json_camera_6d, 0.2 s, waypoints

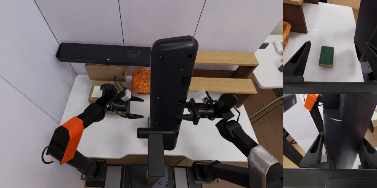R 141 69 625, -100 -2 1, 2 -65 76, 53. L 2 72 758, 97 15 21, 2 75 -66, 93. Camera 901, -1 -55 -84
{"right": {"position": [0.141, 0.069, 0.625], "rotation": [0.008, -0.763, -0.646, 0.016, -0.646, 0.763], "gripper": 0.053}, "left": {"position": [0.002, 0.072, 0.758], "rotation": [0.256, -0.642, -0.723, 0.025, 0.752, -0.659], "gripper": 0.093}}

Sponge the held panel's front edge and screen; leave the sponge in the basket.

{"right": {"position": [0.129, 0.062, 0.625], "rotation": [0.018, -0.723, -0.691, 0.011, -0.691, 0.723], "gripper": 0.013}, "left": {"position": [-0.028, 0.056, 0.698], "rotation": [0.103, -0.664, -0.741, 0.019, 0.746, -0.666], "gripper": 0.094}}
